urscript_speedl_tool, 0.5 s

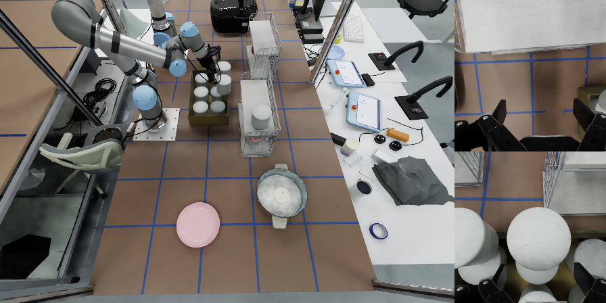R -71 825 960, 36 93 1, 3 0 -100, 87. L 80 656 1368, 4 100 0, -2 0 -100, 87. Camera 1008, -1 87 49, 100 1 0

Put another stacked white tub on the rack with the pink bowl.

speedl(in_tool([-0.001, 0.000, 0.034, 0.00, 0.00, 0.00]), a=5) # right
rq_move(0) # right
speedl(in_tool([0.000, 0.000, 0.000, 0.00, 0.00, 0.00]), a=5) # left
rq_move(2) # left
